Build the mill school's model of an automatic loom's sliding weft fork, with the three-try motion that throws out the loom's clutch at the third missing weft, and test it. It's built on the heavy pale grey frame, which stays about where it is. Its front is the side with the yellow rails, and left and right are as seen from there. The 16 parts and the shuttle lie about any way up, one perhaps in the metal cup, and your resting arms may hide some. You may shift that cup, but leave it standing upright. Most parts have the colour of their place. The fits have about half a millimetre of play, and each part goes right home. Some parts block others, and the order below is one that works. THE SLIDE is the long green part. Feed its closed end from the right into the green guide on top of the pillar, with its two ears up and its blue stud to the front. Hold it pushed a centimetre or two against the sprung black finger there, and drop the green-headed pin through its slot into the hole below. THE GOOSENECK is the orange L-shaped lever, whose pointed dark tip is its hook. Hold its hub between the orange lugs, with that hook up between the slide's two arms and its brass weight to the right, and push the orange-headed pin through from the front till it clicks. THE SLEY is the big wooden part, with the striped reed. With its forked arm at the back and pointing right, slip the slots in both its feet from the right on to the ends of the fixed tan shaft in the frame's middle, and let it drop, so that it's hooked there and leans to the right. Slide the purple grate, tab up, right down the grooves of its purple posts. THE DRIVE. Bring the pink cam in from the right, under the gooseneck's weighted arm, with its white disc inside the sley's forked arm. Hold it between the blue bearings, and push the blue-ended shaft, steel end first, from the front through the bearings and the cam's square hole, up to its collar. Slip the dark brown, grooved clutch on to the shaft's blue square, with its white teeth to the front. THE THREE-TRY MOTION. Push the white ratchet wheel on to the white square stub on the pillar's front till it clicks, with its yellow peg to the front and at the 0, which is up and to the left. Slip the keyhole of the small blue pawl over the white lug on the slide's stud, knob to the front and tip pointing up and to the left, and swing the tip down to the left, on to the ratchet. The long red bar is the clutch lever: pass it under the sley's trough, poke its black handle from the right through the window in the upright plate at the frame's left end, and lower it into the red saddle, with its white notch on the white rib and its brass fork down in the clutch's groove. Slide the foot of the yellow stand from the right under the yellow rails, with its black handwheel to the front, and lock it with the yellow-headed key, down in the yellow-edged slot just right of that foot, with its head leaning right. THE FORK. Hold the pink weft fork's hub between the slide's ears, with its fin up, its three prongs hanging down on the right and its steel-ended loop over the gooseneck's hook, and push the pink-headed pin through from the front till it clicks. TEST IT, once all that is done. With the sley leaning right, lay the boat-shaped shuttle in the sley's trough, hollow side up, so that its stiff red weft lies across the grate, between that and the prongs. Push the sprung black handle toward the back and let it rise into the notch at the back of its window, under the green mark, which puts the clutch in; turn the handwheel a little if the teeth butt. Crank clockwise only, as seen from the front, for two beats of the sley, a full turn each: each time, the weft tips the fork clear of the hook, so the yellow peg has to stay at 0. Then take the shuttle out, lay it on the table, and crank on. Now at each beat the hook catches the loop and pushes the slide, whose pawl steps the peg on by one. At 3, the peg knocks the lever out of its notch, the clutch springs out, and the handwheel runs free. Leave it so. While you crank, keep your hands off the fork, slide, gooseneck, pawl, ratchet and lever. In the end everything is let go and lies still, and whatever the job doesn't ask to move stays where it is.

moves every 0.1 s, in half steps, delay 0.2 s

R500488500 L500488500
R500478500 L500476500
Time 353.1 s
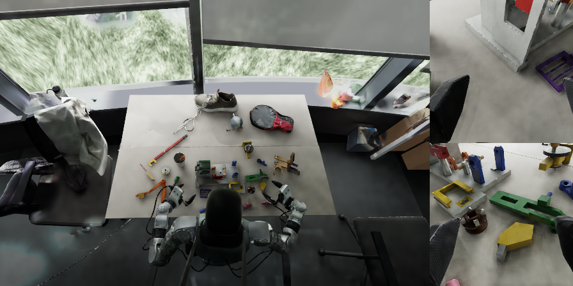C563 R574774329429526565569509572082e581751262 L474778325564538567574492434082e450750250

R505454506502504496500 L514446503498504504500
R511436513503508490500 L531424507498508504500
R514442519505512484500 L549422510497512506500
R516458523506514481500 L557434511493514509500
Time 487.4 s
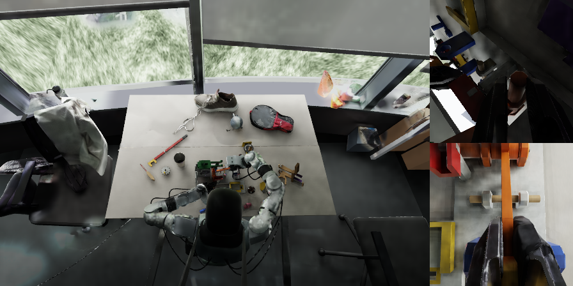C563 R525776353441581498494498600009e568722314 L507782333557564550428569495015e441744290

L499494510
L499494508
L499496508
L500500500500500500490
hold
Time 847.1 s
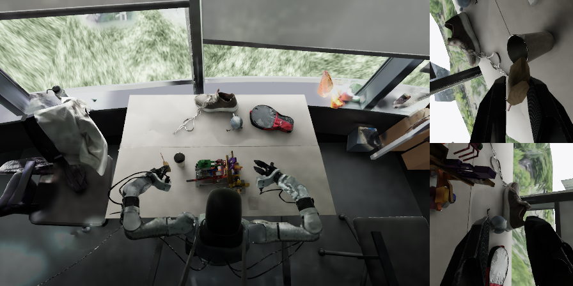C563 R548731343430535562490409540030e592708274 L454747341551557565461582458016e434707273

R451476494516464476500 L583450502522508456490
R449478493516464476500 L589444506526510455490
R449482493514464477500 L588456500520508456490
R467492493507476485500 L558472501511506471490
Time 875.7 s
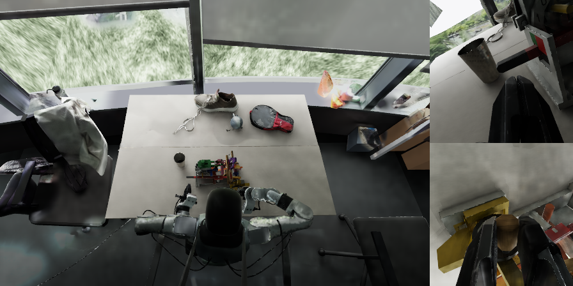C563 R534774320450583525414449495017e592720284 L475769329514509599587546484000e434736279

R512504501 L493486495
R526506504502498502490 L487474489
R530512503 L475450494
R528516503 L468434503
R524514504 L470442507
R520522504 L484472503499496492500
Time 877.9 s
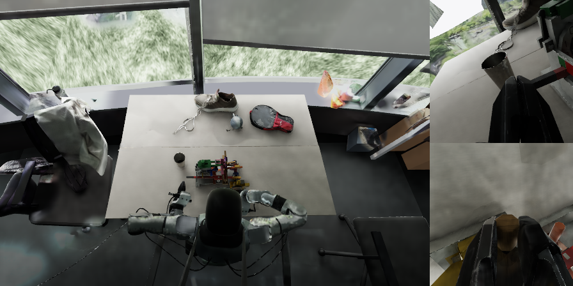C563 R529783319451583525413451494017e590729288 L469758329514508599587546484000e432724278

R484472499
R492470499
R496468500
R502470500
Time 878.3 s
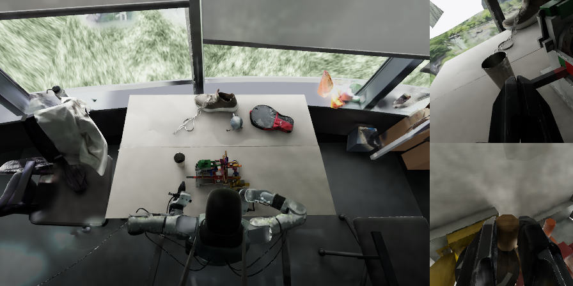C563 R528779319451583525413450495017e590728288 L469758329514508599587546484000e432724278

R506472501
R512476501
R516482503500500504490
R520488502
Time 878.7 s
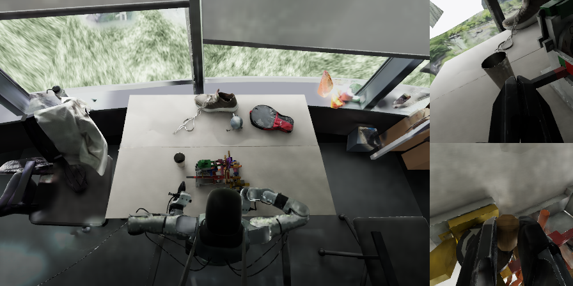C563 R530775319451583525413450495017e591724287 L469758329514508599587546484000e432724278

R522492504
R522498502502498504490
R524502504 Le499502490
R527508506 Le499502488
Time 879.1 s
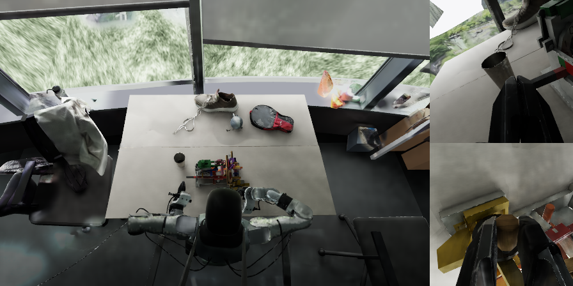C563 R535774319449583524414449496017e592720284 L469758329514508599587546484000e432724277

R529514505 L500496502
R527522506 L500494504
R525528506
R518532504
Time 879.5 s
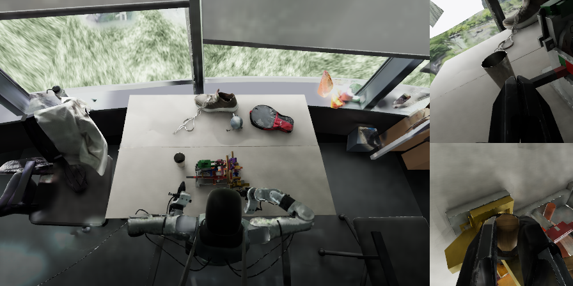C563 R537775319446581525416446494017e592720283 L469758329514508599587546484000e432724276

R510534501
R502534500e498530500
R498534500e496534500
R492528501
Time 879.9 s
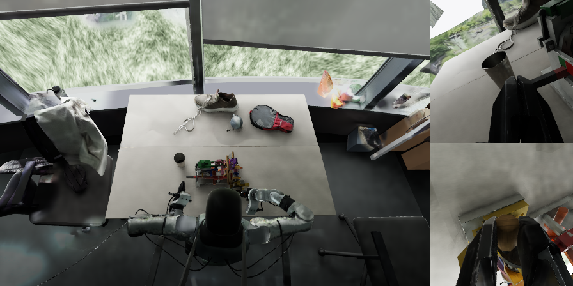C563 R538780319448582525415448494017e592722283 L469758329514508599587546484000e432724276

R486522501
R480518500
R476514496
R472506497
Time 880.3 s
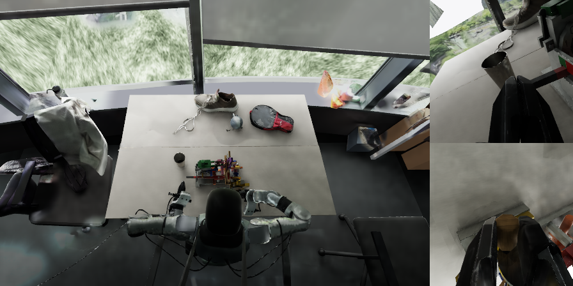C563 R536784319448582525415448494017e591727284 L469758329514508599587546484000e432724276

R470502497498500500490
R470494497
R474492498
R478488498
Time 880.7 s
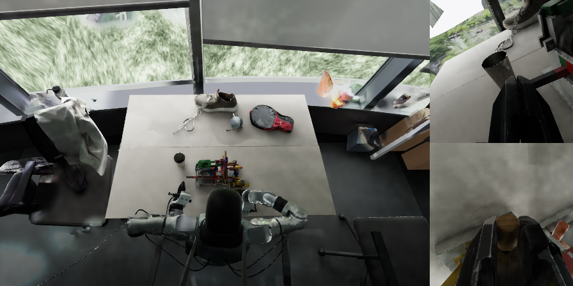C563 R530784319448582525415448494017e590730286 L469758329514508599587546484000e432724276

R476482498
R478476500
R482472502500502502490
R488470501
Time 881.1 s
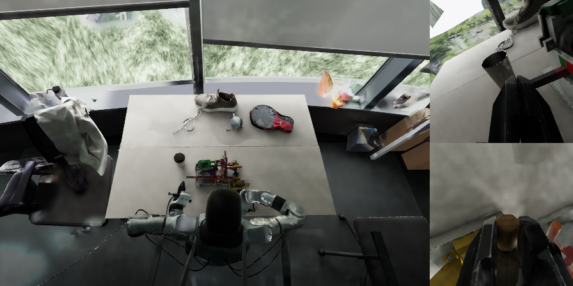C563 R528782319450583524413450495017e589731287 L469758329514508599587546484000e432724276

R494468501
R500468502501498506490
R504470504501498506490
R510476503
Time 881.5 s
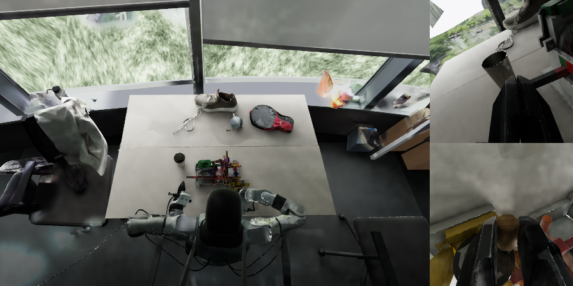C563 R528777319451583525413450496017e590728287 L469758329514508599587546484000e432724276

R516480505
R520486504
R523492506
R514494505
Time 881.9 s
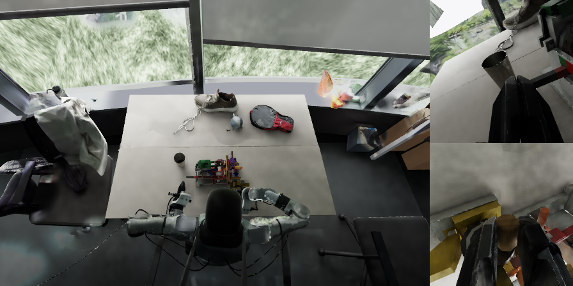C563 R532774319450583524414449495017e591724286 L469758329514508599587546484000e432724276

R512498505504500502490
R512500505
R517502507 Le499504490
R515502507 Le499504490
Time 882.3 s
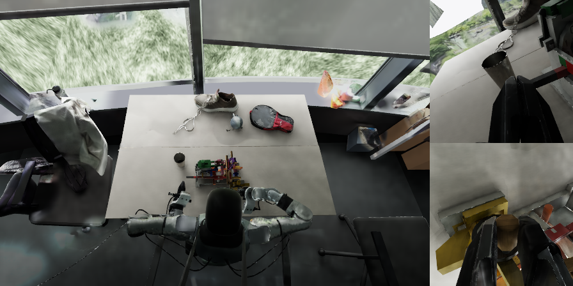C563 R534774319448582524415448495017e592722284 L469758329514508599587546484000e432724276

R517506507
R517510507 L502496504
R518512504
R516510505
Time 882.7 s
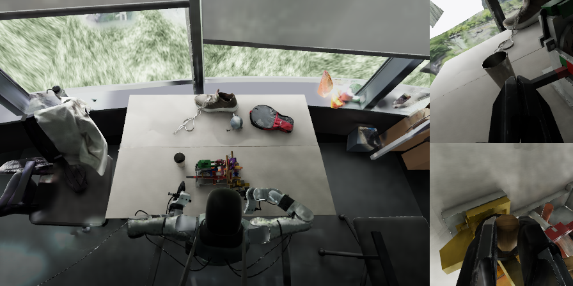C563 R535774319447581524416446493017e592722283 L469758329514508599587546484000e432724275

R516510505499502494490
R512508503499502494490
R512508503499504494490
R510506503
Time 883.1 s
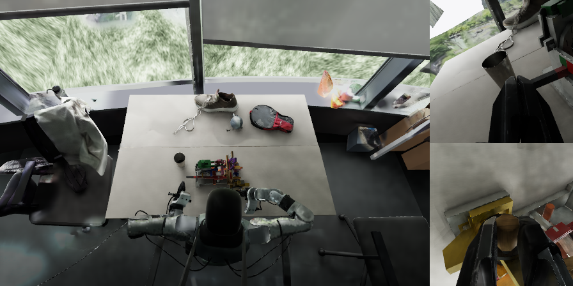C563 R536775319447581524416446493017e592721282 L469758329514508599587546484000e432725275

R508506503
R508506503
R506504503
R504502502
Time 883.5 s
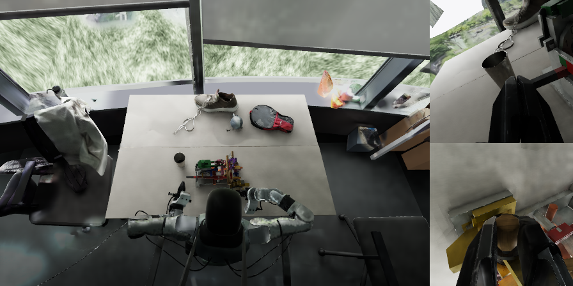C563 R537775319448582524415448494017e592721282 L469758329514508599587546484000e432725275

R504502502
hold
hold
hold
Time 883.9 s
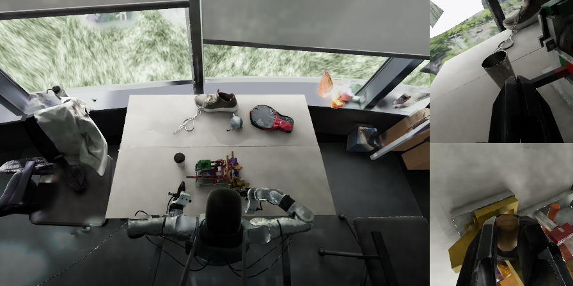C563 R537776319448582525415448494017e592721282 L469758329514508599587546484000e432725275

hold
R500500500500500500517
R500500500500500500517
R500500500500498500513
R496500496
R496500496
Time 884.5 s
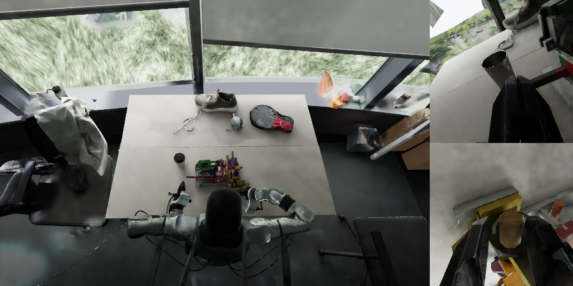C563 R538776320449582526414449495031e592721282 L469758329514508599587546484000e432725275

R496498498
R496498498
R496498498
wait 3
R506488497
R512478495
R519460490
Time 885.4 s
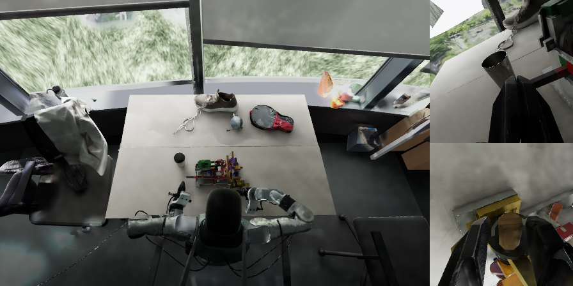C563 R538776320449582525414449494032e593720281 L469758329514508599587546484000e432725275

R523448490
R499430516502506500500
R470418543504510498500
R451418559501508492500
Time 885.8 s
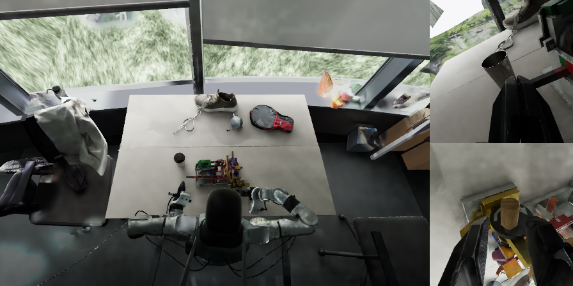C563 R541767319451583526413450494032e592715282 L469758329514508599587546484000e432725275

R455428560497508486500
R471454551492506483500
R485478535490506483500
R494492525493506485500
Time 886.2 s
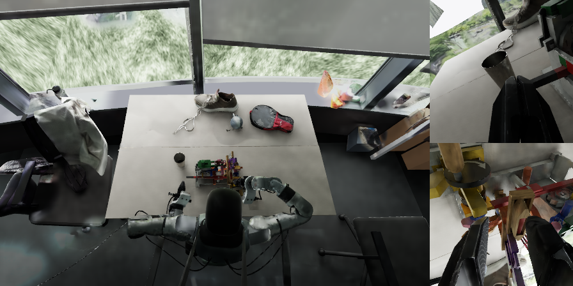C563 R531753330456585529411456491032e589716292 L469758329514508599587546484000e432725275

R496492520497504488500
R496492518497504492500
R496492518499502494500
R493492517499502494500
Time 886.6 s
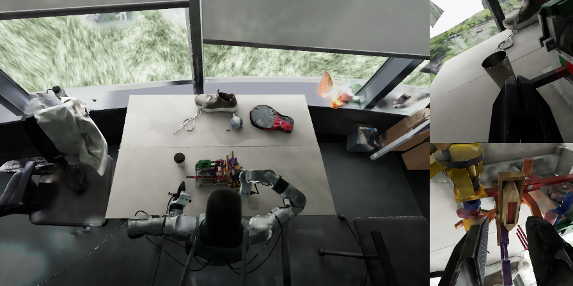C563 R529752333463589527407463493032e584717300 L469758329514508599587546484000e432725275

R493492517
R493490517499502494500
R497492514
R501494510
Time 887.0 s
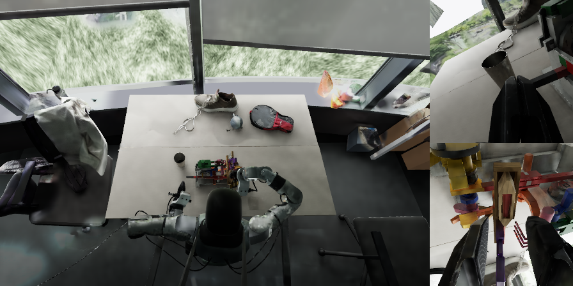C563 R528751335466590526406467492032e582716303 L469758329514508599587546484000e432725275

R503496506
R500496504
R500496504
R500494504
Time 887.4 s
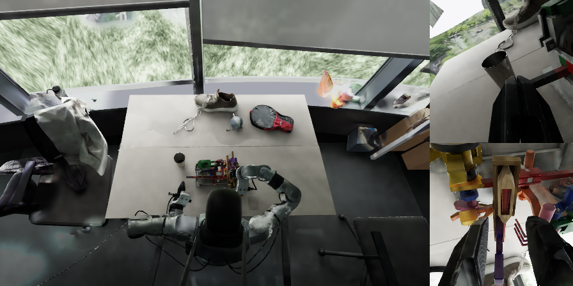C563 R528751336467591526405468493032e581716304 L469758329514508599587546484000e432725275

R500494504
R500496504
hold
hold
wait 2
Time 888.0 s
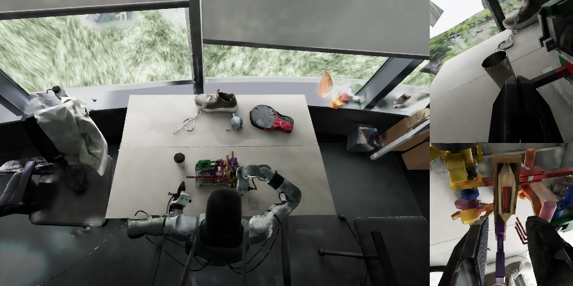C563 R528751336467591526405468494032e581716304 L469758329514508599587546484000e432725275

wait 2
R494514505
R491524509500502502500
R493524509
R499526508
R497524506
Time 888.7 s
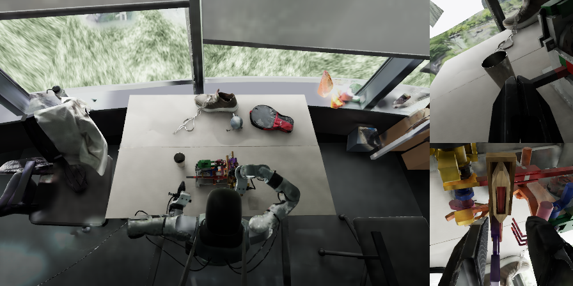C563 R526752337466590527406467493032e580717305 L469758329514508599587546484000e432725275

R496526504
R498524504
R500520502
R500518502
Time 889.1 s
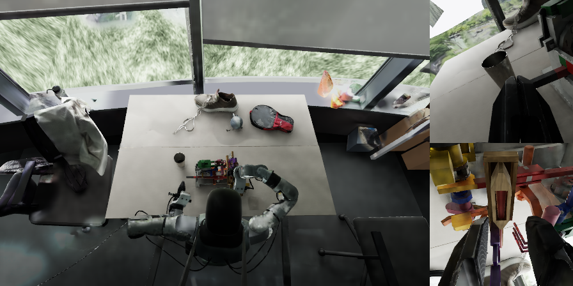C563 R525755338466590527406466494032e579719305 L469758329514508599587546484000e432725275

R498520502
R498518502
R502514500
R504510500
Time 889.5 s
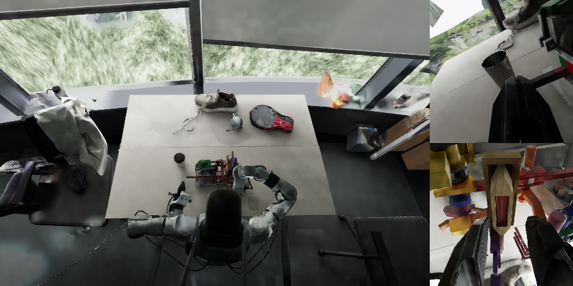C563 R524758339466590527406466494032e579720306 L469758329514508599587546484000e432725275

R504508498
R504508498
R502508498
R502504500
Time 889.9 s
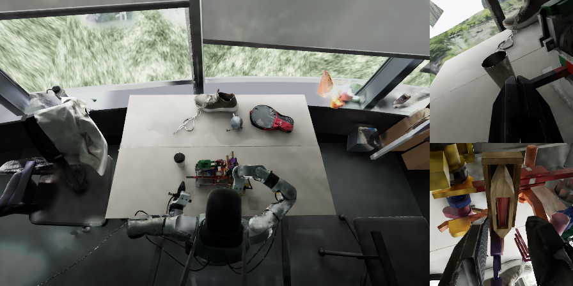C563 R524758339466590527406466494032e579720306 L469758329514508599587546484000e432725275

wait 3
R502502496
R503502494498500498500
R504502496
hold
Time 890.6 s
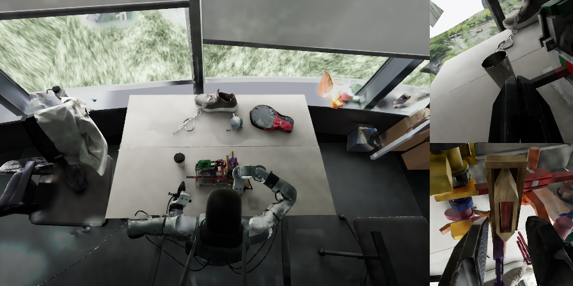C563 R525759339467590527406467495032e579721306 L469758329514508599587546484000e432725275

R500498498500500500469
R500498498500500500469
R500498498500500500483
R502498500500500500486
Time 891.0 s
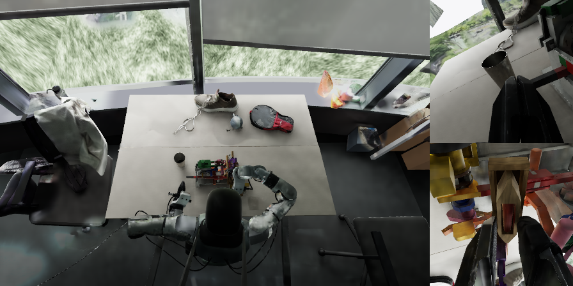C563 R525759339467591527406468495015e579721306 L469758329514508599587546484000e432725275

R500498500500500500486
R500498500500500500486
hold
hold
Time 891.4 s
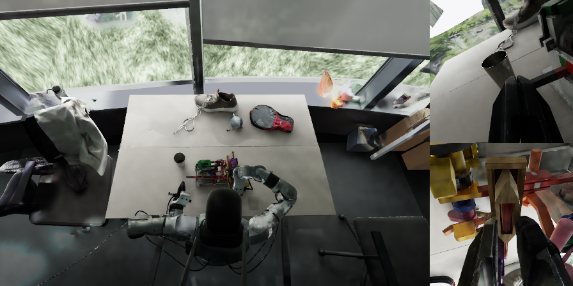C563 R525759338468591526406468495015e579720306 L469758329514508599587546484000e432725275

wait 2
R502488500
R506476499
R506460499
R504450500
R506442497
R510440497
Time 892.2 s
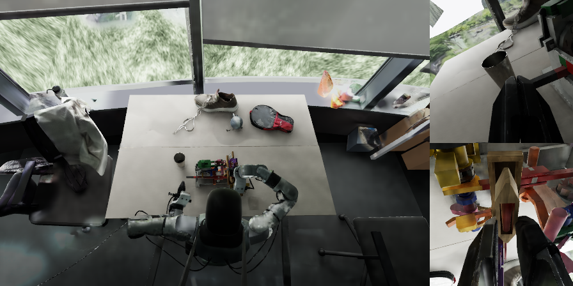C563 R526753338468591527405468494015e579717305 L469758329514508599587546484000e432725275

R511436493500504502490
R515434491
R532428477504508498490e519446464
R545424464506510495490e527442447
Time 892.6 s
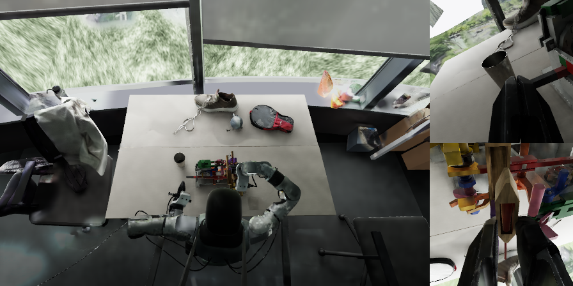C563 R528742338469591528405469495015e581710303 L469758329514508599587546484000e432725275

R563466464503512490490
R568510470497508488490
R568526480499506486490
R562540492499504486490
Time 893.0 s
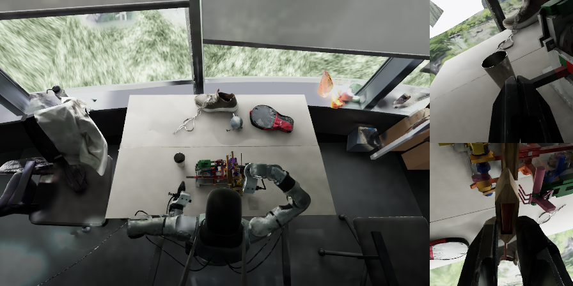C563 R539733333475590535404474501015e585704295 L469758329514508599587546484000e432725275

R555554505499502486490
R555562513499502484490
R556566517497502484490e505508491
R554570521497504486490e504510496
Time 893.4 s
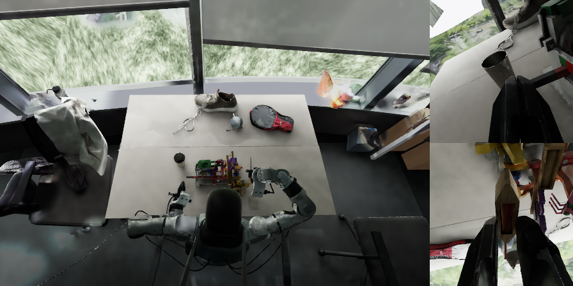C563 R549741332483593534402482502015e588705290 L469758329514508599587546484000e432725275

R554574521495504486490
R552576519493504489490
R548576520495502488490
R546576520495500488490
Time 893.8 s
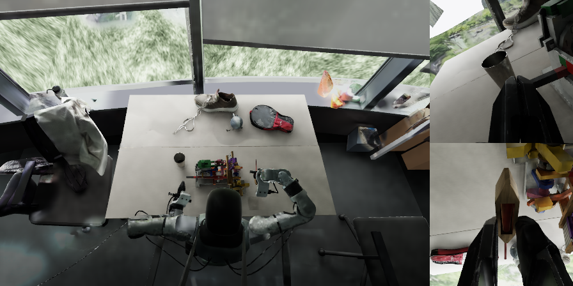C563 R557753335490594532401488504015e589708289 L469758329514508599587546484000e432725275

R542578520495500488490
R540578518495502488490
R535572515495502490490
R527552512497502492490
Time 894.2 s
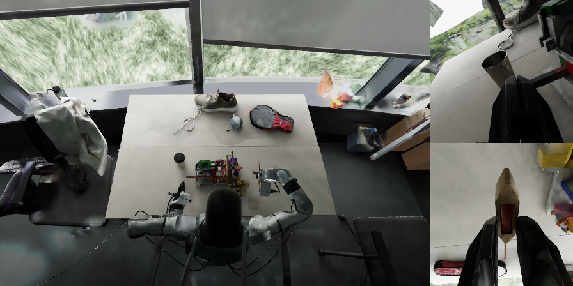C563 R563766338495596529400494504015e589713292 L469758329514508599587546484000e432725275

R521544506
R516542503
R514542503
R512536503
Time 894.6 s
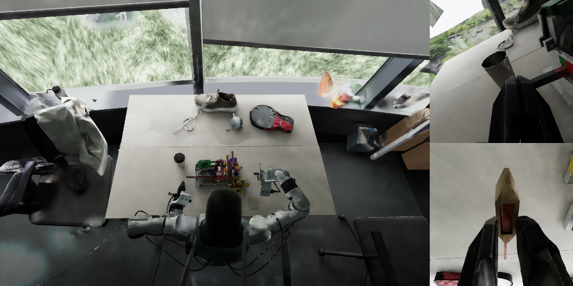C563 R566774339497596527400496504015e588716294 L469758329514508599587546484000e432725275

R510530501498500496490
R508524501
R508524499
R510524497
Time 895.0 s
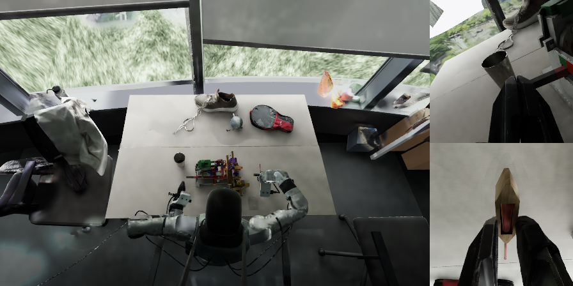C563 R567779340497596527400496503015e588719294 L469758329514508599587546484000e432725275

R510524497
R508520499
R506514497
R506510497
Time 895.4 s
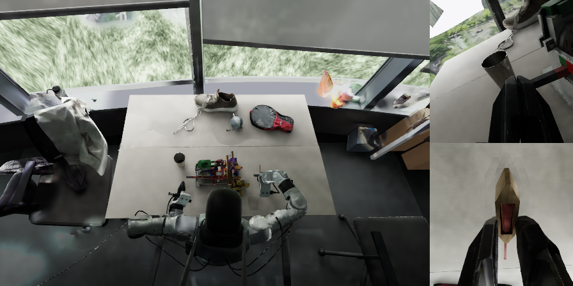C563 R567782340498596527400497503015e587720295 L469758329514508599587546484000e432725275

R506508495
R506508495
R506508495
R506508495
R504506498
